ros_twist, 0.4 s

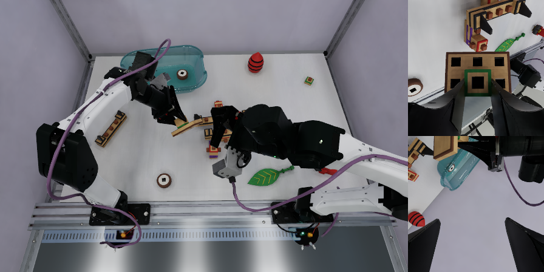R 181 -34 321, 50 65 -57, 3 64 77, 83. L 269 98 182, 12 -59 -80, 11 -79 60, 31. Camera -165 17 872, 48 0 -88, -1 -100 -1

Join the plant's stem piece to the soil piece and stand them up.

right_twist: {linear: {x: -0.001, y: 0.001, z: -0.001}, angular: {x: 0.01, y: 0.00, z: 0.00}}
right_gripper: {position: 0.084}
left_twist: {linear: {x: 0.058, y: 0.074, z: -0.022}, angular: {x: 0.32, y: -0.56, z: 0.06}}
left_gripper: {position: 0.018}
